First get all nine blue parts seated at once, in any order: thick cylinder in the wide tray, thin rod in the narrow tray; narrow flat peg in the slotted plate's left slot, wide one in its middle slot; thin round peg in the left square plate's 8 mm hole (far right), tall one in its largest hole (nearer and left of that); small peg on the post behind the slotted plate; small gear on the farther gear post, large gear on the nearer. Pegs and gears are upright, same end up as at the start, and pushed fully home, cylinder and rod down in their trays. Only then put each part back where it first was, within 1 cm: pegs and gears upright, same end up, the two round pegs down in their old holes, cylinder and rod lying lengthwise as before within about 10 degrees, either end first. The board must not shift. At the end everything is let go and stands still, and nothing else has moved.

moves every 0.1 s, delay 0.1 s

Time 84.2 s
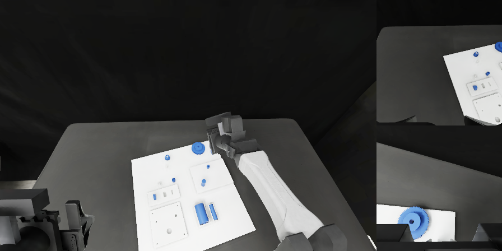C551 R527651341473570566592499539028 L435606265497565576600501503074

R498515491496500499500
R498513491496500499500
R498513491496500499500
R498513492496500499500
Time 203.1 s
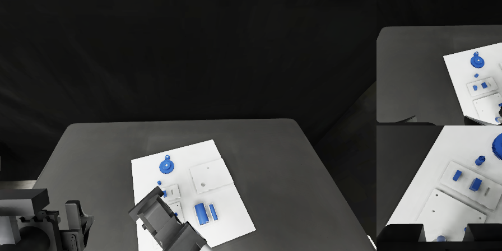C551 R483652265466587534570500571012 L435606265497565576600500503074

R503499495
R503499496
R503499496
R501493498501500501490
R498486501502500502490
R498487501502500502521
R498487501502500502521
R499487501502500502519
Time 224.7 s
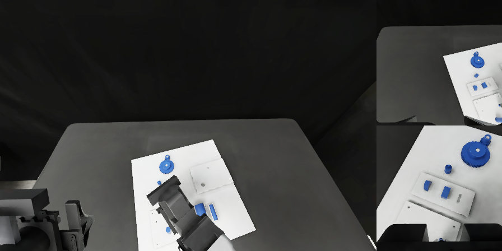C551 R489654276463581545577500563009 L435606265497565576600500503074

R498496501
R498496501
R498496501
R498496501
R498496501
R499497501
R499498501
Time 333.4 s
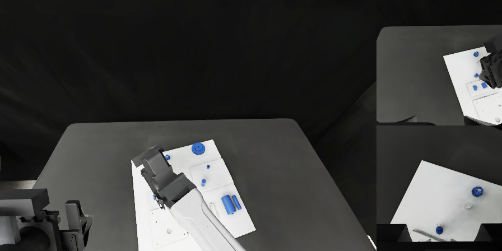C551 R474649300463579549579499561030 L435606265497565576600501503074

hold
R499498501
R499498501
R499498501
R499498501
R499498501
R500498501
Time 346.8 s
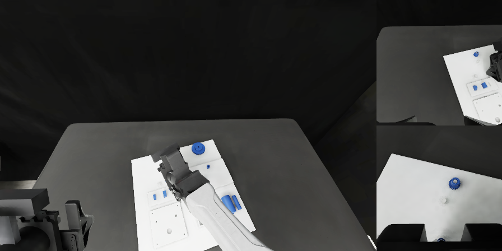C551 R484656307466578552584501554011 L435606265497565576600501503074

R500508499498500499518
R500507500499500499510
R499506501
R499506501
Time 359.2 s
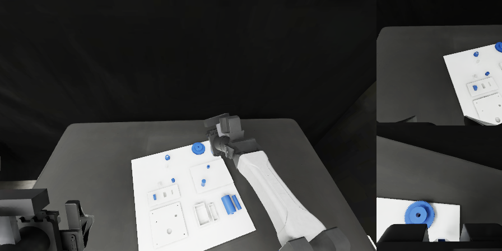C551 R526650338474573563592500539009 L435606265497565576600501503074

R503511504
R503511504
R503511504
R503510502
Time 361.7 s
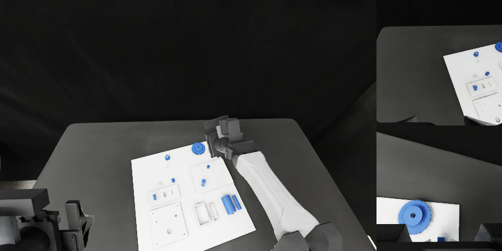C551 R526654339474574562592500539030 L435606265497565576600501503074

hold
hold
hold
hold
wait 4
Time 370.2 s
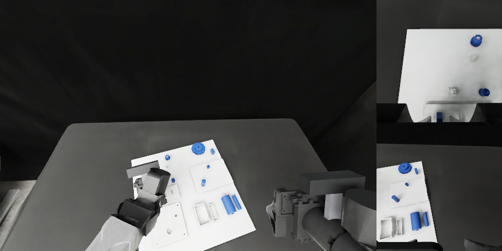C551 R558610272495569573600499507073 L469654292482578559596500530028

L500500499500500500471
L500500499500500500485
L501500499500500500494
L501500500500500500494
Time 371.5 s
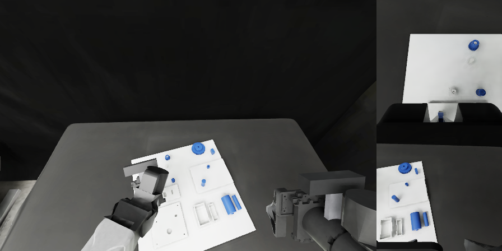C551 R558610272495569573600499507073 L468647293482578560596499530006

L490467549505500499494
L489485546501500501494
L490502539498500502494
L492507535
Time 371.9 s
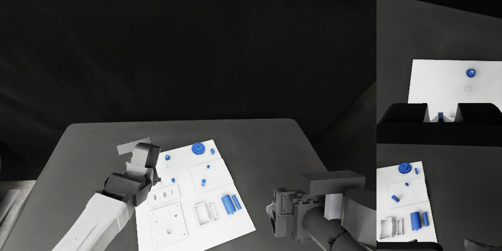C551 R558610272495569573600499507073 L464642307481578560595499531006

L495501525
L496500520501501500494
L498500519
L498502519
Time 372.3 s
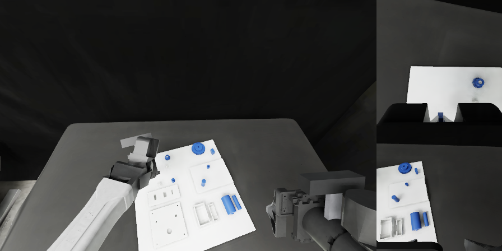C551 R558610272495569573600499507073 L462647313480579559595500531006

L497504516
L498498515503500500494
L500495515504500499494
L501493515505500499494
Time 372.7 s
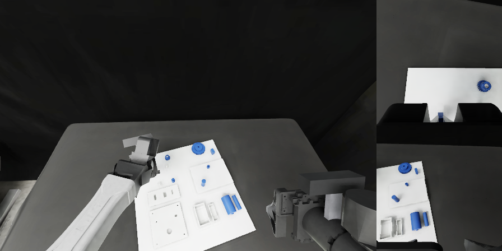C551 R558610272495569573600499507073 L461651314480580557595502531006

L500494514505500499494
L499497513504500499494
L499499512503500500494
L499500512
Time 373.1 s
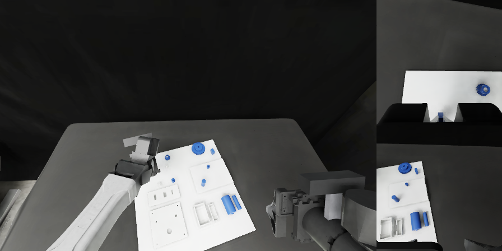C551 R558610272495569573600499507073 L461652315481579558595501531006

L500498511
L500493511504500499494
L500492511504500499494
L499492510503500500494
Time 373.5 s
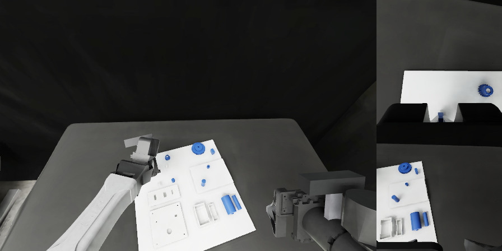C551 R558610272495569573600499507073 L461654316481579558595501531006

L499493509503500500494
L500492509503500500494
L500492507
L500493506
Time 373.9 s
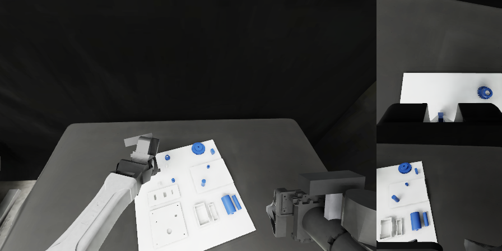C551 R558610272495569573600499507073 L461653317481578559595500530006

L499496503
L499499501
hold
hold
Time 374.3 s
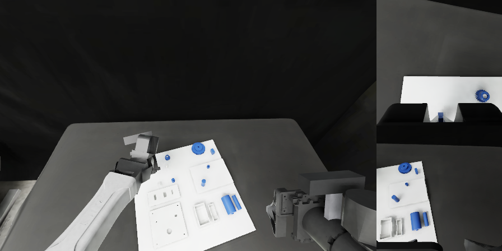C551 R558610272495569573600499507073 L461652318481578560595500530006

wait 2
L500502499
L500505499
L500506498499500500505
L499508497
L499509496497500501508
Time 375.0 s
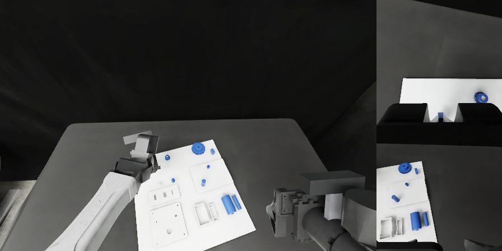C551 R558610272495569573600499507073 L461652319481577561595499530006

L499509496
L499508496
L499505497
L499503497499500500522
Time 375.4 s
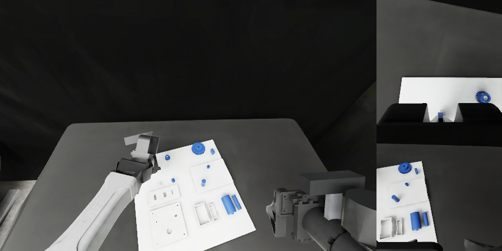C551 R558610272495569573600499507073 L461653319481578560595500530006

L499502497499500500522
L499502497499500500513
L499502497
L499502497
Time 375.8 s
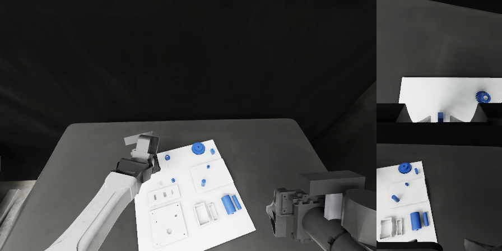C551 R558610272495569573600499507073 L461653319481578560595500530029

L499502497
L499502497
hold
hold
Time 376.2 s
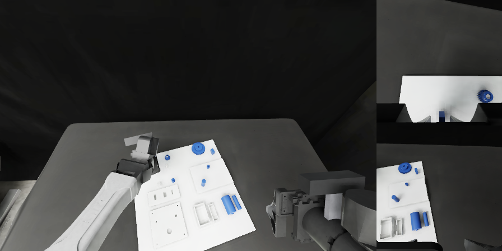C551 R558610272495569573600499507073 L460655318481578559595500531029

L501497501
L501497501
L501497501
L501497501
L501497501
L501497501
L501497501
L501497501
L501497501
L501497501
L501497501
L501497501
L501497501
L501498501
L501498501
L500498501
L500498501
L500498501
L500498501
L500498501
L500498501
L500498501
L500498501
L501488502502500500500
L501477503504500499500
L501463504507500498500
L502450505510500498500
L507451508510503498500
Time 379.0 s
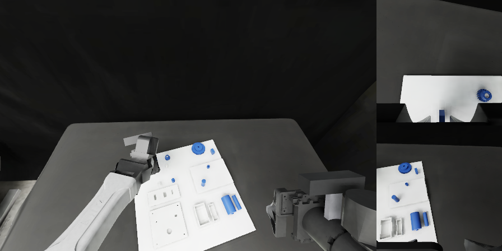C551 R558610272495569573600499507073 L461650318482577561595499530029

L512460509508506499500
L518478510506512501500
L521492509505516502500
L523499509505520503500
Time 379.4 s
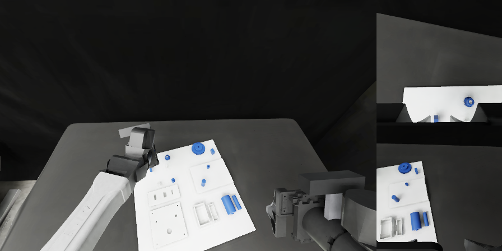C551 R558610272495569573600499507073 L463640323487570570597495523029

L525505506504522503500
L525514501502524504500
L524519498501524505500
L523522498501523505500
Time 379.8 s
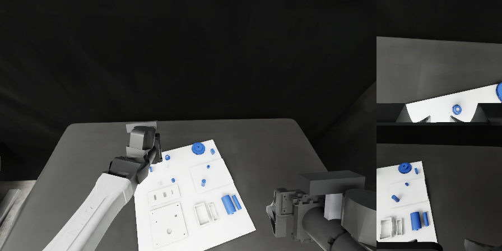C551 R558610272495569573600499507073 L468639327500564577600496503029

L521522497500521505500
L519523496499518504500
L516525495498514503500
L514528494497510503500
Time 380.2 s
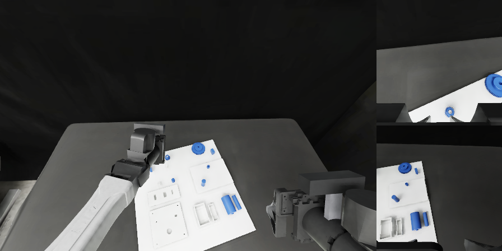C551 R558610272495569573600499507073 L472640329512560579599499486029

L512531494496508503500
L511533494496506503500
L511536494496506502500
L511539493495506502500
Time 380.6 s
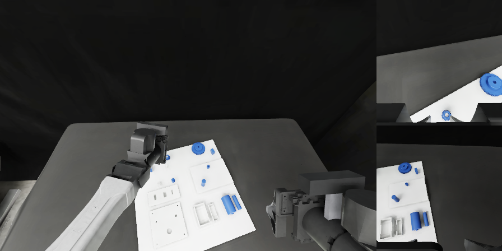C551 R558610272495569573600499507073 L474640330516558580598500481029

L509539492493505502500
L508537492493503502500
L507536492493502502500
L506534492493502502500
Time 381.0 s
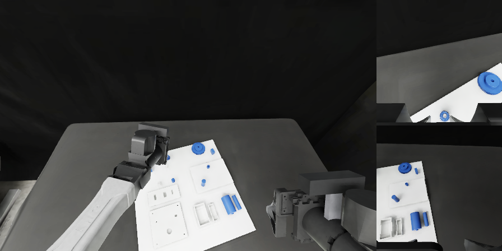C551 R558610272495569573600499507073 L474641330518558580598500478029

L506534492494502502500
L506534492494502502500
L505530493494502502500
L503520495496501502500
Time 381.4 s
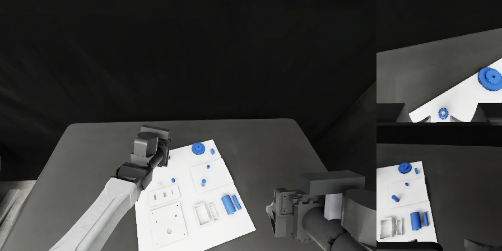C551 R558610272495569573600499507073 L476648329518561577597500477029

L501506498
L500498499
L499496500
L499496500
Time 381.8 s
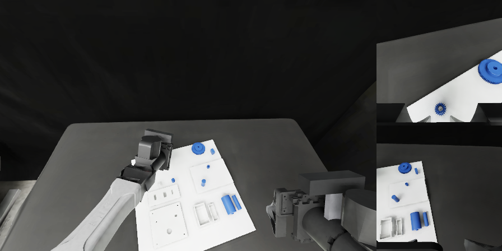C551 R558610272495569573600499507073 L476651328518563575597501476029

L499497500
L499496500
L499496500
L500497500
L500496500
L500496500
L500496501
L499496501
L500496501
L500497501
L500496501
L499496501
L500496501
L501494510502500499500
L503492518
L504490523504499499500
L503501522503499499500
L501520513
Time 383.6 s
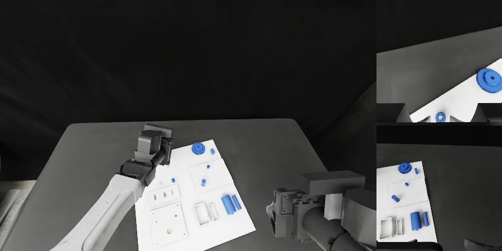C551 R558610272495569573600499507073 L477643333519559579597501476029

L500529507
L499530503496500500500
L499524502
L498521502
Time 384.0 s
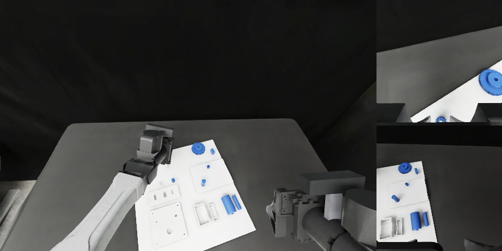C551 R558610272495569573600499507073 L477648333518560578597501476029

L498524500497500500500
L497529497496500501500
L497529497495500501500
L497528497495500501500
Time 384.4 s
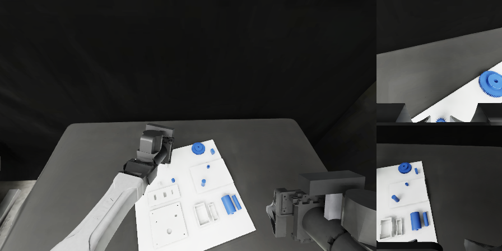C551 R558610272495569573600499507073 L477648333518560578597501476029

L498525499496500500500
L497525499496500500500
L498525498496500500500
L498522499497500500500
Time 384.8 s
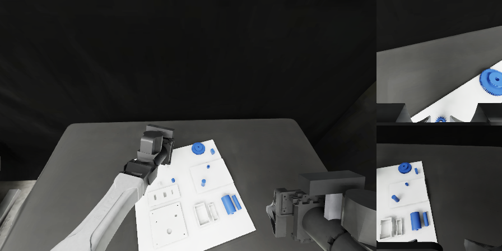C551 R558610272495569573600499507073 L477651333518561577597501476029

L498515499
L499505500
hold
L501497501
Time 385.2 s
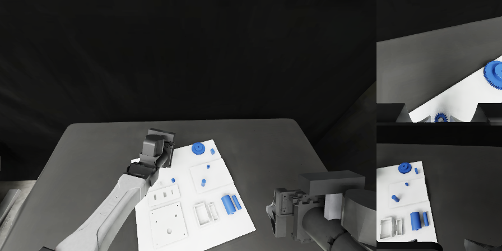C551 R558610272495569573600499507073 L477655333518563576597501476029

L501498501
L501498500
hold
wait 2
L500499500500500500470
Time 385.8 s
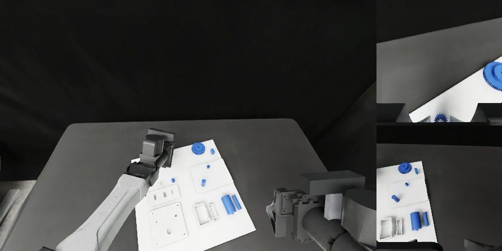C551 R558610272495569573600499507073 L477655333518562576597501476029

L500498500500500500471
L500498500500500500486
L500499500500500500488
L500498500500500500488
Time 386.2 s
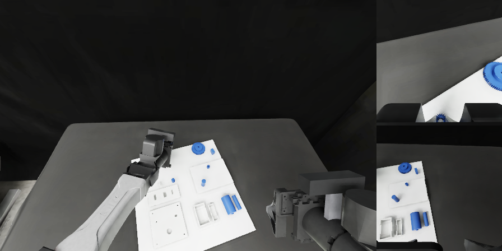C551 R558610272495569573600499507073 L477655333518562576597501476013

L500498500500500500488
L500492501
L500486502502500500490
L500479503504500499490
L500472503505500499490
L501467503506500499490
L501460504507500498490
L500461504507500498490
L500462504507500498490
L501465503506500498490
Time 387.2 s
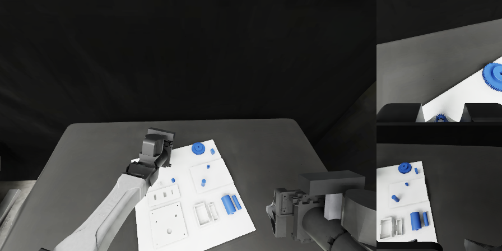C551 R558610272495569573600499507073 L477654333518562576597501476013

L501466503506500499490
L501466503506500499490
L501466503506500499490
L501469503505500499490
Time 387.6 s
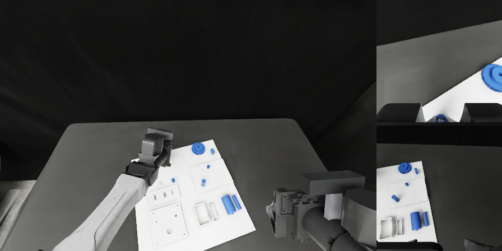C551 R558610272495569573600499507073 L477651333519561577597501476012

L501478503504500499490
L500492502
L500503502
L500506501
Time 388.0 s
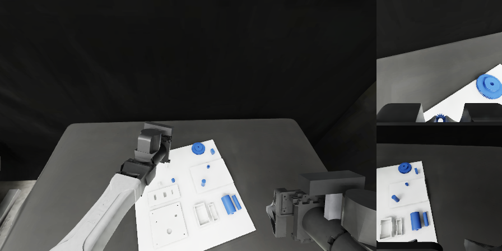C551 R558610272495569573600499507073 L478644333519557580597501476012

L500506501
L500505501
L500505501
L500505501
L500506501
L500506501
L500507500
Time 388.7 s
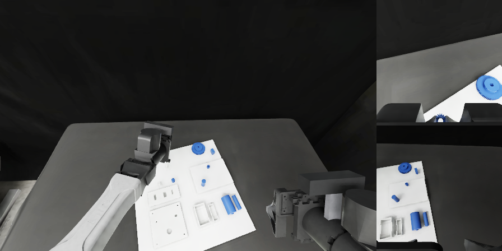C551 R558610272495569573600499507073 L478643334519557580597501476012

L500508500
L500509499
L500509499
L500507499
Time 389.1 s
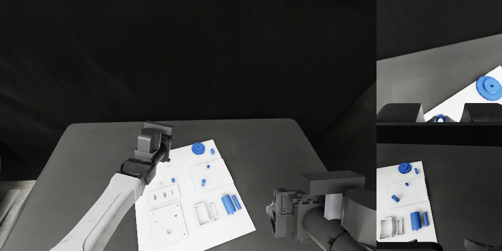C551 R558610272495569573600499507073 L478644334519557580597501476012

L500503499
hold
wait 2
L506494499
L512488499
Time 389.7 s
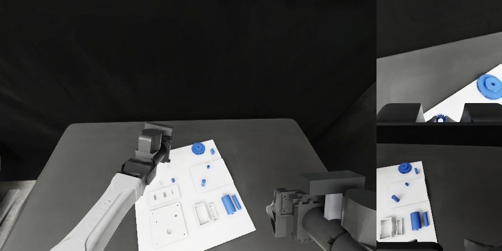C551 R558610272495569573600499507073 L478645333519558579597501476012

L522483501500502500490
L534482502501504500490
L543490501500507500490
L545498499499508500490
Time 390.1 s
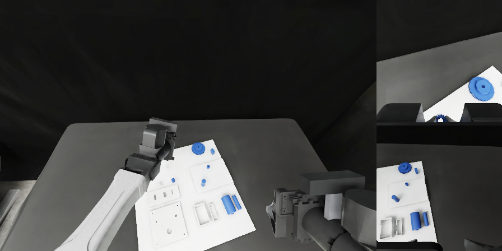C551 R558610272495569573600499507073 L486639334523559578596501472012

L540509498498507501490
L534515499498507501490
L522512499499505500490
L517513499499504500490
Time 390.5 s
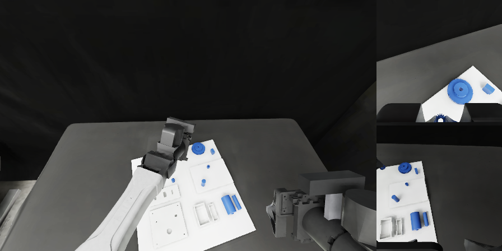C551 R558610272495569573600499507073 L497644333528561574594500465012

L514512500
L514512501
L515513499
L514511500
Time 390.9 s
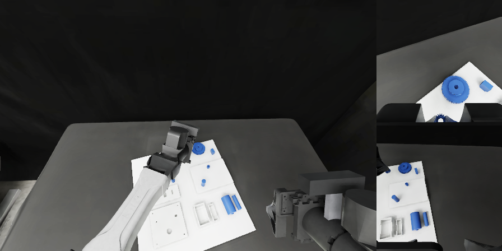C551 R558610272495569573600499507073 L499648333529563573593500463012

L511509500
L508510500
L506512499
L506514498
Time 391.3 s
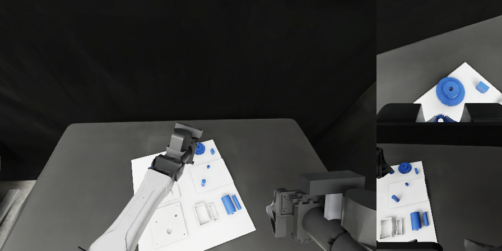C551 R558610272495569573600499507073 L502649334530561573593500462012

L506515497
L505515496
L503516495
L502514496
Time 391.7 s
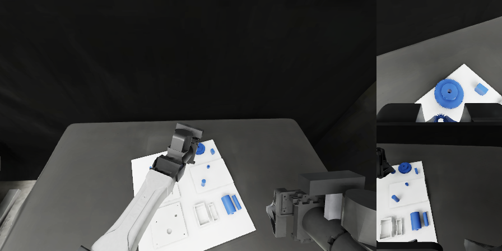C551 R558610272495569573600499507073 L503650334530560574592500462012

L502513496
L502513496
L502513496
L501512496
